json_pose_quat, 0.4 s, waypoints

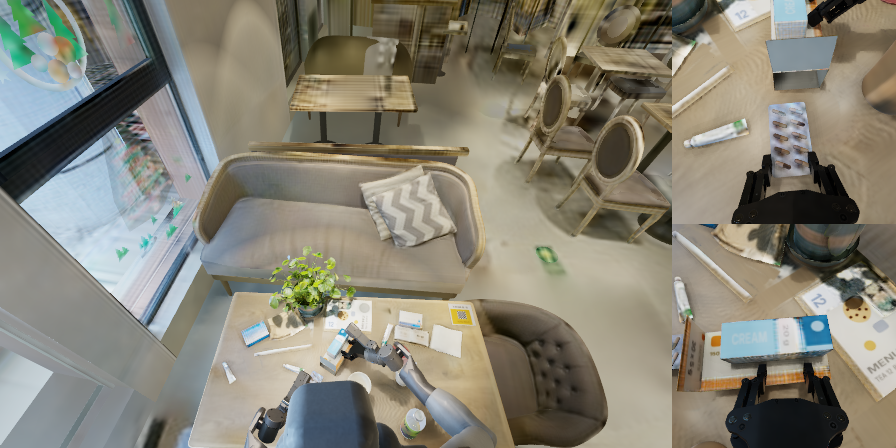R 452 -52 67, 45 56 -70, 78 -62 0, 45. L 299 115 46, 57 -37 -73, -55 -83 -1, 44. Camera -54 9 1356, 69 -2 -73, -4 -100 0
{"right": {"position": [0.452, -0.052, 0.067], "rotation": [0.169, -0.830, -0.399, -0.350], "gripper": 0.045}, "left": {"position": [0.299, 0.115, 0.046], "rotation": [0.102, 0.891, -0.271, 0.351], "gripper": 0.044}}

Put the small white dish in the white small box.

{"right": {"position": [0.450, -0.054, 0.063], "rotation": [0.166, -0.833, -0.399, -0.345], "gripper": 0.044}, "left": {"position": [0.302, 0.089, 0.027], "rotation": [0.112, 0.887, -0.277, 0.354], "gripper": 0.037}}
